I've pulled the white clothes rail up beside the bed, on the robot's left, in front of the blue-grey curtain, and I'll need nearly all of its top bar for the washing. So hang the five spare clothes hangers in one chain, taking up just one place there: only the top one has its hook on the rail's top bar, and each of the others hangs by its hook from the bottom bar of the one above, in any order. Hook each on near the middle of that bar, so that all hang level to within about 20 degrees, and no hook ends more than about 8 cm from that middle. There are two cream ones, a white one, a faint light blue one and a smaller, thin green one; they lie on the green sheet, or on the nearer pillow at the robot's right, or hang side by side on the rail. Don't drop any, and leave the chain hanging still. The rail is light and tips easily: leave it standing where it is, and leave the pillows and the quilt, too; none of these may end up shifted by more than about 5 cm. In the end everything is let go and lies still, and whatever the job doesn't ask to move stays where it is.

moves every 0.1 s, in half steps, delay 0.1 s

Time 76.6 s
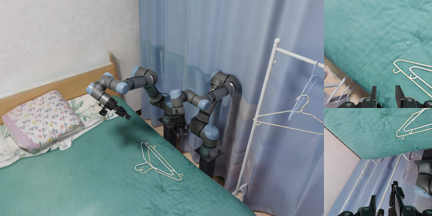C536 R453780615579555471505541591030 L541819610515591461405524521030

hold
hold
hold
L490504500502498501500
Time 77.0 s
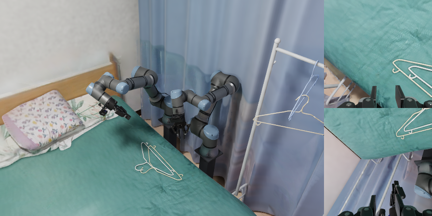C536 R453780615579555471505541591030 L541820610514591461405524522030

L462514501504496505500
L421534506507492510500
L372558515511488518500
L323586531517484525500
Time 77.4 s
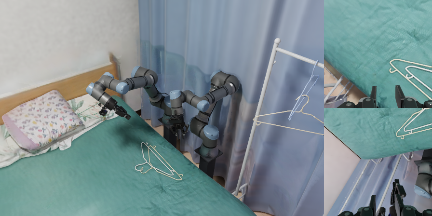C536 R453780615579555471505541591030 L537822611513592462405522521030

L282618555523478527500
L322598552519482521500
L304622579523478522500
L296646608527476520500
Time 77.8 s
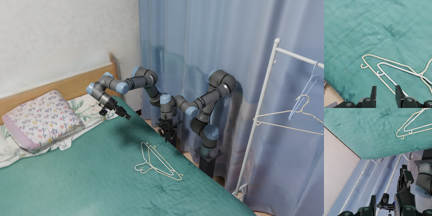C536 R453780615579555471505541591030 L515833615506595470402511515030

L337620593523480517500
L326646625526476515500
L330666653529474511500
L366636627524478508500
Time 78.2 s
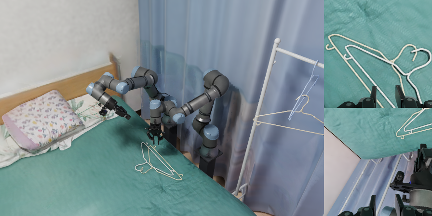C536 R453780615579555471505541591030 L493849627501598480400502507030

L371652651525476506500
L385658662525476503500
L398662671526474502500
L417652663523476499500
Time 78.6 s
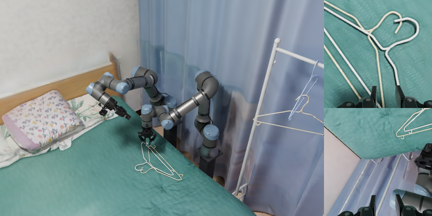C536 R453780615579555471505541591030 L477867645499600491400499497030

L441620630518482499500
L462582589511488498500
L479548552507492498500
L488526526
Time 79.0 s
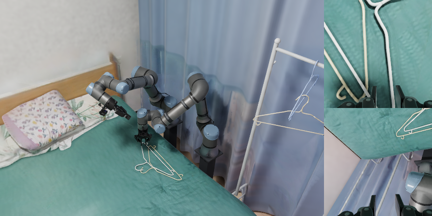C536 R453780615579555471505541591030 L469883661500600499401500489030

L493512512
L496506505
L496502502
hold
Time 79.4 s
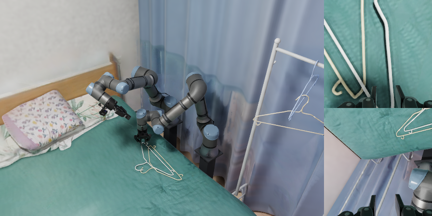C536 R453780615579555471505541591030 L468885664500600500401500488030

hold
hold
hold
hold
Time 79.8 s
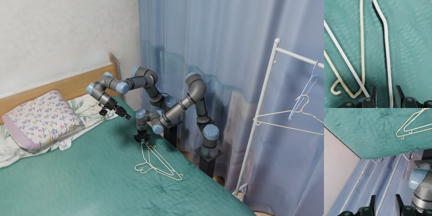C536 R453780615579555471505541591030 L467885664500600500401500487030

hold
L501512498
L500524500
L500526500
L500536500
L500540500500502500500
L500536500
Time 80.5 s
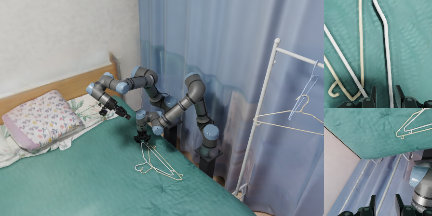C536 R453780615579555471505541591030 L467888664500600500401500487030

L500538500
L502540501
L502538501
L502538501
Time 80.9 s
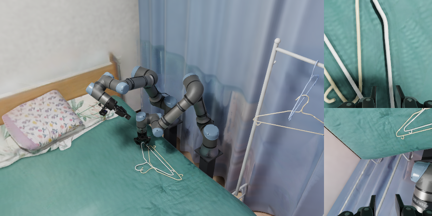C536 R453780615579555471505541591030 L467892664500600500401500488030

L502532501
L502526501
L502520501
L500516500
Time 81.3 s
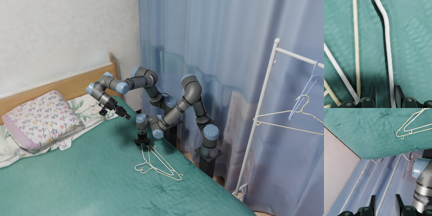C536 R453780615579555471505541591030 L467896664500600500401500488030

L500510500
L500508500
L502504501500500500470
L502504501500500500470
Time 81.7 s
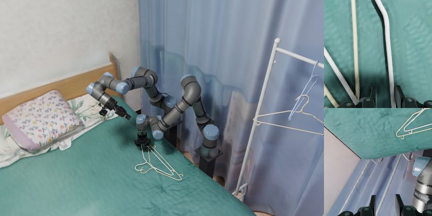C536 R453780615579555471505541591030 L467897664500600500401500488030

L502502501500500500470
hold
L503502500500500500480
L503502500500500500494
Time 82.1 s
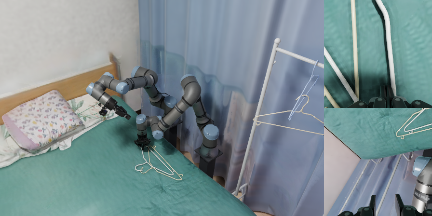C536 R453780615579555471505541591030 L467898664500600500401500488006

L503502500500500500495
L503502500500500500495
hold
hold
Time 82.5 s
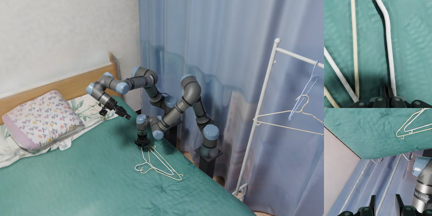C536 R453780615579555471505541591030 L467898664500600500401500488006

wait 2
L503490500
L503478500
L503466500
L498454499
L496448499
L496446499
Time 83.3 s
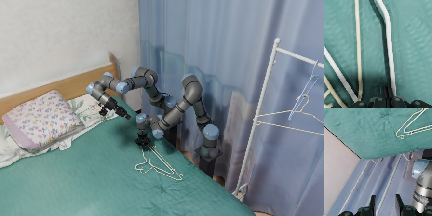C536 R453780615579555471505541591030 L468895664501600500401501488006

L496450499
L497450500
L498450499
L498448499
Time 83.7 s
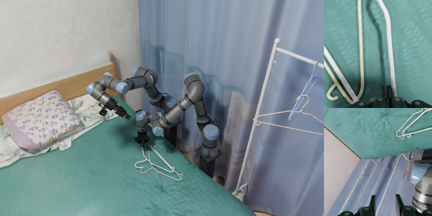C536 R453780615579555471505541591030 L468889664501600500401501488006

L498448499
L497446500
L496446499
L496450499
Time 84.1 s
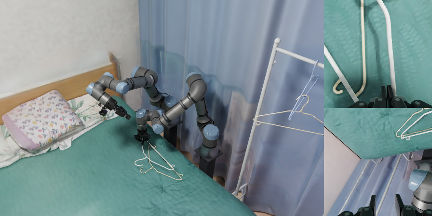C536 R453780615579555471505541591030 L468883664501600500401501488006

L497450500
L498450499
L498448499
L498446499
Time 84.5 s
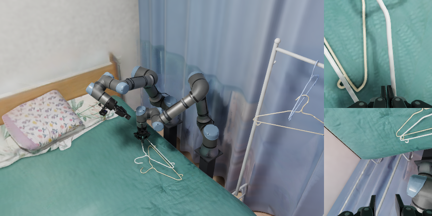C536 R453780615579555471505541591030 L468878664501600500401501488006

L498446499
L498446499
L497450500
L496462499
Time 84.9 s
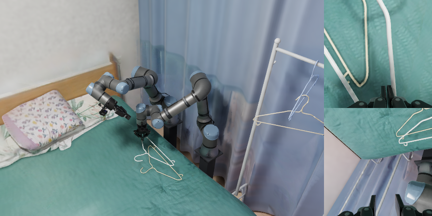C536 R453780615579555471505541591030 L468872664501600500401501488006

L496474499
L498482499
L498490499
L498492499
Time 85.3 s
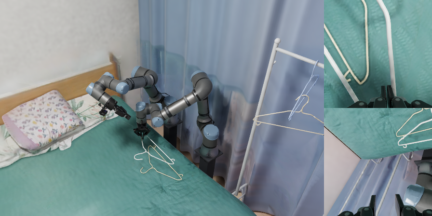C536 R453780615579555471505541591030 L468869664501600500401501488006

L498494499
L498496499
hold
hold
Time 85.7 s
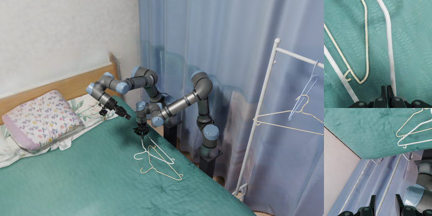C536 R453780615579555471505541591030 L467868664500600500401500488006

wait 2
L502498487499500502495
L507482450495494506495
L519462394489488514495
L537436329483478523495
L567412266473470530495
